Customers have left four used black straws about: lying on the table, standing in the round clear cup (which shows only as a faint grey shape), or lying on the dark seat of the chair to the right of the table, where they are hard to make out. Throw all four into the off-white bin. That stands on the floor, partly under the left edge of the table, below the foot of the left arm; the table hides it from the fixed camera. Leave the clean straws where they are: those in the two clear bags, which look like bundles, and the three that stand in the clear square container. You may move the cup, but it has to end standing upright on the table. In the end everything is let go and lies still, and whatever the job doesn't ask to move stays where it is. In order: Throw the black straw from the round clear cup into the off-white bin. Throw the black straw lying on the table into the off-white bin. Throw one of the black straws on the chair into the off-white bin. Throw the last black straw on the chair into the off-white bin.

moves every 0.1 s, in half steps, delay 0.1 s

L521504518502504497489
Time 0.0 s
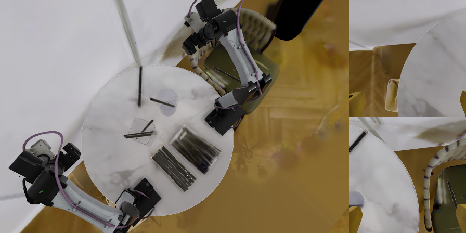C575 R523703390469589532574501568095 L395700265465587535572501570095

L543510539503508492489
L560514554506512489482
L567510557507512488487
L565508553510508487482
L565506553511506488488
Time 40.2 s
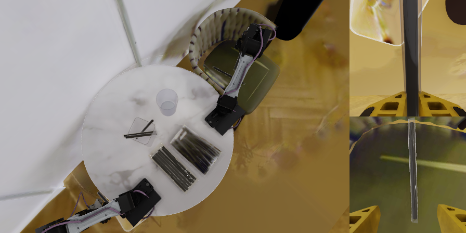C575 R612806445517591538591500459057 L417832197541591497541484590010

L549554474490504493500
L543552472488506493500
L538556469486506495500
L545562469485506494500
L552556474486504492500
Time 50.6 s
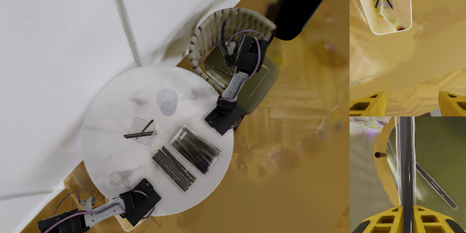C575 R579787411486593533595503532008 L409796197540591487581472551052

R395416407499436512500 L518368603536540492500
R394418404499438512500 L528374610538538493500
R395422400499438512500 L542388618536536495500
R397424397499438512500 L550398621536534495500
R409434405496446512500 L552418611532528494500
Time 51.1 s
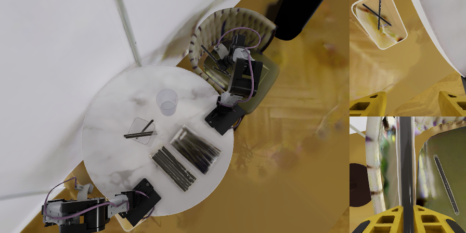C575 R562769398474592530577501564008 L410772214535593491592468522052

R419446411494452511500 L552432601529524494500
R430454416493458512500 L551444590526518495500
R434454421494460511500 L547446587527516497500
R439448425497462510500 L549448586526514499500
R439444428500462510500 L551450585526514502500
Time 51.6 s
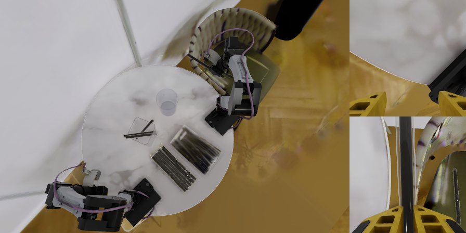C575 R550759386466591524559501581008 L417761229534594496594466501052

R441440432502462511500 L553450584526514502500
R441438432503462512500 L555450583528514503500
R444438431503464512500 L558450580528514503500
R445438430505464514500 L559448578529514504500
R448438429505464514500 L561446575529512504500
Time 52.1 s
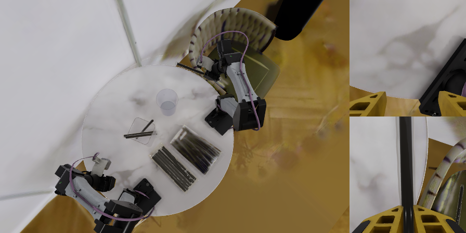C575 R539748373458589518536498593008 L427753244528596503594473480052

R449438428505464514500 L562446574532512504500
R452438427504464515500 L565444570533514502500
R455438427503466517500 L566444569533514502500
R458438426503466520500 L568442566534516501500
R459440425503466520500 L571440562536516499500
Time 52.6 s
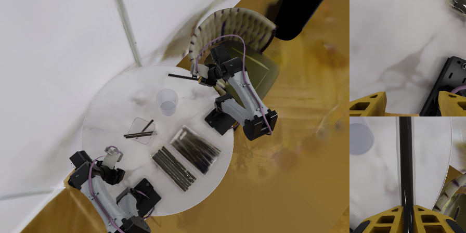C575 R530738360449585514512491599008 L438744255523597513591484462052

R462442420500464520500 L572438558536516499500
R463440418500464520500 L572438558537516497500
R466442418499462519500 L572436558537518497500
R469444415497460520500 L572436558538518496500
R473454415495460516500 L572432561539518494500
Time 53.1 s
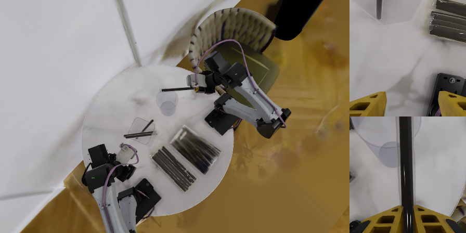C575 R523730347440580504489487598008 L450736261522595523584493447052

R474460414494458515500 L572432561539518494500
R473474415493456510500 L574428562540518493500
R469484420495458506500 L573428559540518493500
R463496425498462503500 L572426561542514494500
R458508432498464499500 L570424560544514495500
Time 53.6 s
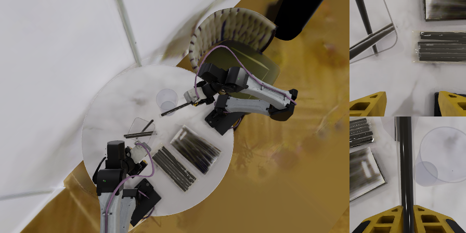C575 R518726327440577478453489588008 L465727268528590534572503431052

R465508459500482500500 L550438550536506495500
R465514467501488498500 L546440549535504493500
R465512467502490501500 L544442548532504494500
R464512461502486501500 L551438545535508493500
R472508474500492503500 L541444543530504493500
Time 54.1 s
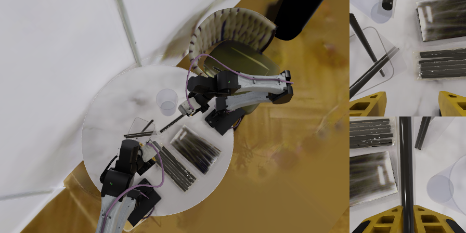C575 R513729317449580469438490578008 L475720273531585543566514426052

R473504480501496506500 L525454536524500491500
R475500479501498506500 L517462530519498491500
R475500477501496506500 L515464526517500490500
R477502481 L517466525517500490500
R477500483499498504500 L517466525517502490500
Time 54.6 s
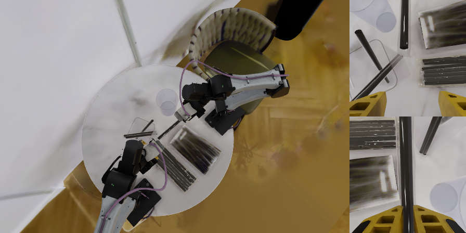C575 R510731313451581469435489575008 L476718275531583547566518427052

R480500483 L517466525517502490500
R481500481499496504500 L516470522516502492500
R481498481499496504500 L514478515510502493500
R485496486498498506500 L510488507505502496500
R489496492 L506496502
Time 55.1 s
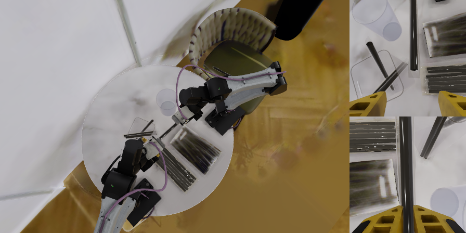C575 R507732310451582469434489574008 L478715278533579552566521428052

R492494494 L504498498
R495494494 L502502497
R495494494 L501502498
R495494494 L501502498
R495494494
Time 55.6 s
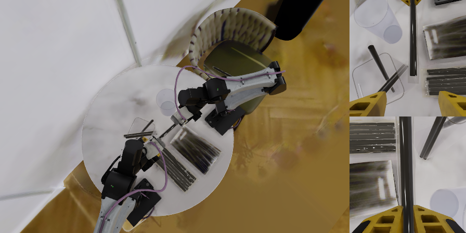C575 R506733310451582469434488574008 L478714278534578553566521428052

R498496496
R501498496
hold
hold
hold
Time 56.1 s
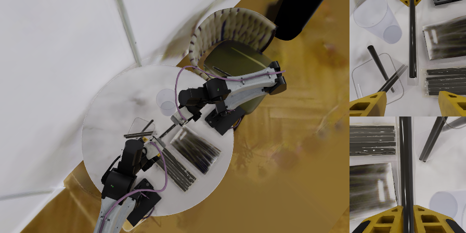C575 R506732309450581469434488574008 L479714278534578553566521428052

hold
L508518509
L517534520498502499500
L523550532
L523560539
L518546533500500500500
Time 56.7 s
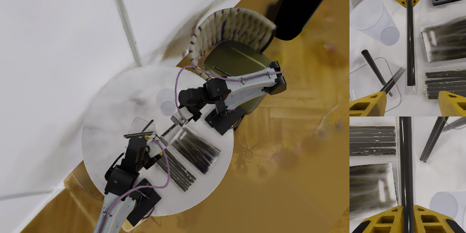C575 R506732309450580468434488574008 L481716280535578552565520427052

L515536531
L511528526
L509532524
L506534522
L503528517
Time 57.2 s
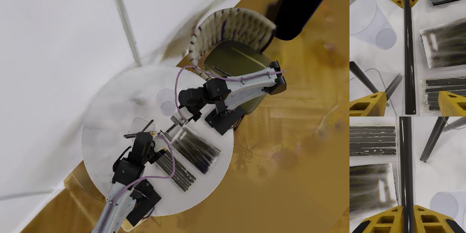C575 R506732309450580468434488574008 L485724285536579550564518425052

L502524514502498504495
L502524514502498504495
L499528514
L498530513
L497528510499496504491
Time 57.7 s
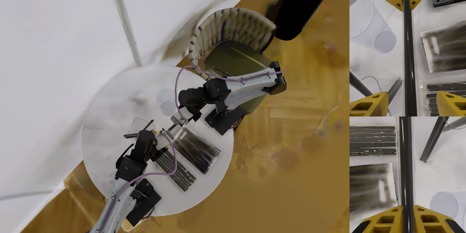C575 R506732309450580468434488574008 L487726287537578551564519425048

L496524509500496503491
L494522508500496503477
L494520505499496504481
L492518504499496504491
L492518504
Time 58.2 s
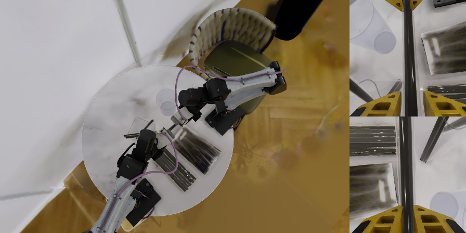C575 R506732309450580468434488574008 L487728288537578551564518425021

L490516503
L492514501
L494510501500498503486
L496504502500500503486
L499502502502500501494
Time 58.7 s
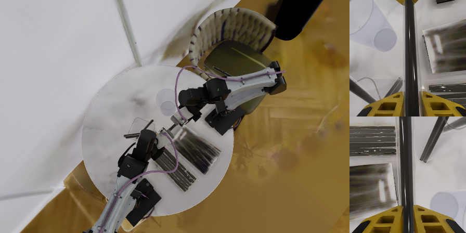C575 R506732309450580468434488574008 L486730288535579551565519426011

hold
hold
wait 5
R497498500500500500520
R497498500500500500520
R497498500500500500513
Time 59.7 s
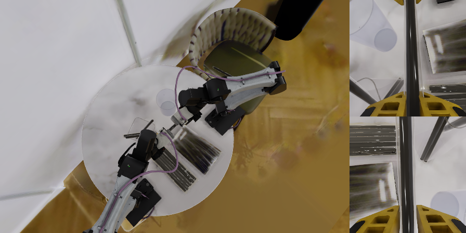C575 R506733309450581468434488574022 L486730288535578551565519426009

R497496500
R497496500
R498496499
R513472510502500501507 L478494479500500500495
R527450517500500503507 L458488459500500500495
R541438533501502498511 L438486442497502500495
R552440544502502497508 L432488434494502498507
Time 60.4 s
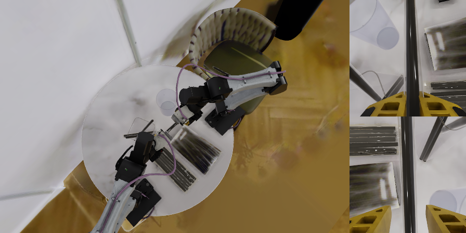C575 R507728310449580468434488574036 L483728286534577554565522427009

R557470557505506486511 L433498433486506495500
R558498566507510478507 L437506431483510493500
R556522569507512470511 L441500432486510482500
R550536567504514468508 L449488435493512475500
R546542562501512468500 L454472444507506468500
